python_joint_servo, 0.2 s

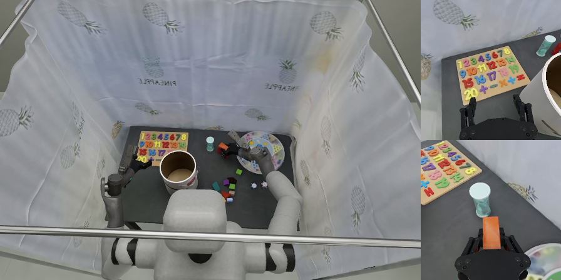R joints 56 23 -80 -38 53 4 31, 630 -85 81, 50 64 -58, 79 -61 1, 29. L joints 7 24 -18 -116 -8 57 -32, 471 329 211, 79 -20 -58, -25 -97 -1, 72. Camera -121 -33 1366, 53 2 -85, 4 -100 0
right.servo_j([0.982, 0.395, -1.403, -0.661, 0.924, 0.067, 0.536])
right.gripper.move(0.029)
left.servo_j([0.125, 0.427, -0.315, -2.032, -0.147, 0.989, -0.563])
left.gripper.move(0.072)

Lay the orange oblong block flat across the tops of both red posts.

right.servo_j([0.976, 0.395, -1.400, -0.663, 0.926, 0.065, 0.531])
right.gripper.move(0.014)
